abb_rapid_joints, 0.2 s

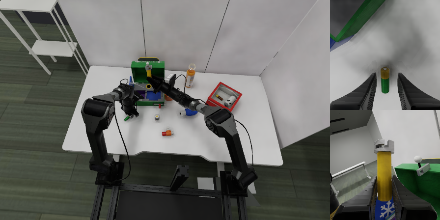R joints 37 139 -94 -32 -54 46, 456 151 210, 45 87 18, 85 -37 -36, 21. L joints -9 111 -65 4 52 26, 320 266 33, -9 6 -99, -61 -79 1, 31. Camera -136 40 961, 48 2 -88, 8 -100 2
T_ROB_R: MoveAbsJ [36.7,139.3,-94.2,-31.6,-53.8,46.1], vmax, fine, tool0;
T_ROB_R: g_MoveTo 20.9;
T_ROB_L: MoveAbsJ [-9.3,110.7,-64.5,4.2,52.1,26.1], vmax, fine, tool0;
T_ROB_L: g_MoveTo 30.6;

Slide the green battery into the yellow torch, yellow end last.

T_ROB_R: g_MoveTo 0.0;
T_ROB_L: MoveAbsJ [-9.1,112.4,-63.0,4.5,47.8,26.3], vmax, fine, tool0;
T_ROB_L: g_MoveTo 30.0;
